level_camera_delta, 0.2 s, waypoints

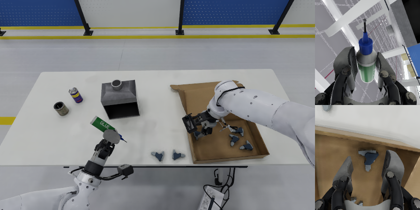R 167 712 362, -33 94 -9, -28 0 96, 54. L -174 562 280, 37 -15 92, -48 81 33, 34. Camera 774, -2 81 58, 100 2 0

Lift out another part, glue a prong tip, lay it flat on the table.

R502508501500499500501 L500500500500500500466
